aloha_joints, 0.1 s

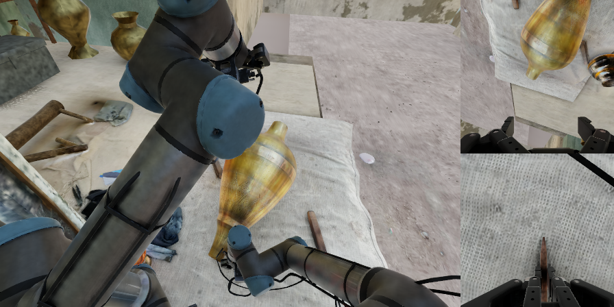R joints 119 -86 141 -144 -90 21, 244 40 19, 0 0 -100, -14 99 0, 11. L joints 43 -101 61 -94 -70 -43, 488 64 740, 70 -24 -67, 4 95 -29, 88. Camera -42 60 981, 71 4 -71, 7 -100 1
[0.750, -1.755, 1.059, -1.644, -1.214, -0.752, 1.00, 2.078, -1.500, 2.453, -2.521, -1.572, 0.371, 0.13]

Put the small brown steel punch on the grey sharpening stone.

[0.750, -1.755, 1.059, -1.644, -1.214, -0.752, 1.00, 2.088, -1.677, 2.356, -2.250, -1.572, 0.381, 0.00]
